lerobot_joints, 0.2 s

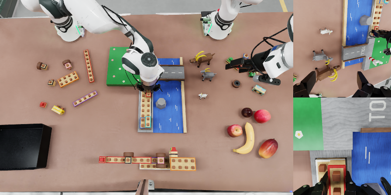R joints 43 47 8 -82 -12 130 -122, 466 31 46, 3 0 -100, 2 100 0, 32. L joints -26 -3 25 -114 -23 95 7, 469 417 332, -26 -41 -88, 1 -91 42, 81. Camera 855 34 1047, -33 -1 -94, 0 100 -2
{"right_j1.pos": 43.5, "right_j2.pos": 46.9, "right_j3.pos": 8.2, "right_j4.pos": -82.1, "right_j5.pos": -11.5, "right_j6.pos": 129.6, "right_j7.pos": -121.8, "right_grip.pos": 36, "left_j1.pos": -26.3, "left_j2.pos": -3.5, "left_j3.pos": 24.8, "left_j4.pos": -113.9, "left_j5.pos": -22.9, "left_j6.pos": 94.5, "left_j7.pos": 7.2, "left_grip.pos": 90}

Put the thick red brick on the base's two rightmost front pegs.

{"right_j1.pos": 43.5, "right_j2.pos": 46.9, "right_j3.pos": 8.2, "right_j4.pos": -82.0, "right_j5.pos": -11.5, "right_j6.pos": 129.5, "right_j7.pos": -121.7, "right_grip.pos": 6, "left_j1.pos": -26.2, "left_j2.pos": -3.9, "left_j3.pos": 24.8, "left_j4.pos": -114.6, "left_j5.pos": -22.5, "left_j6.pos": 94.9, "left_j7.pos": 7.2, "left_grip.pos": 87}
